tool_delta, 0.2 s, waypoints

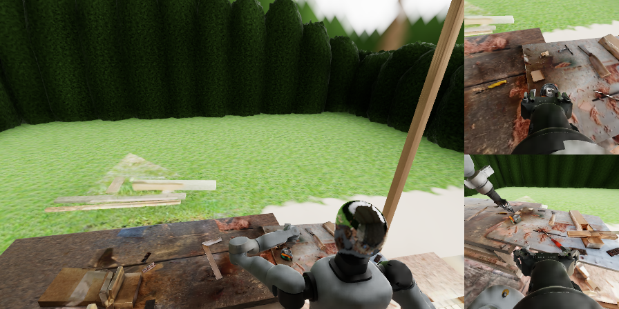R 725 1172 953, -36 59 72, 91 3 42, 102. L 356 1204 1157, 4 87 49, 100 1 -9, 56. Camera 1299, 0 39 92, 100 0 0

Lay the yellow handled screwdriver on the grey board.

L498452506494498514498
